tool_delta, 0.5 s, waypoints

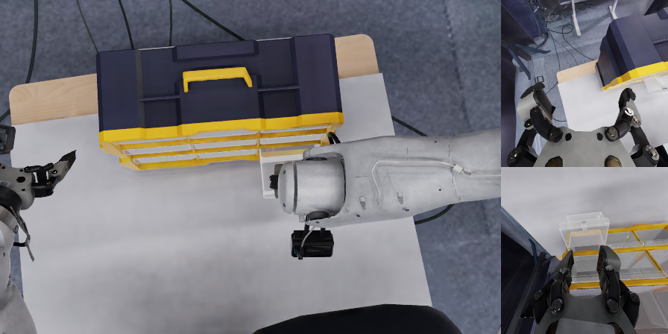R 81 1097 148, -5 99 16, -100 -5 -2, 44. L -340 953 183, 11 60 79, 99 1 -15, 120. Camera 1275, 0 99 16, 100 0 0

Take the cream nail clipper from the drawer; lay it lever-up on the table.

R480499567504502491500
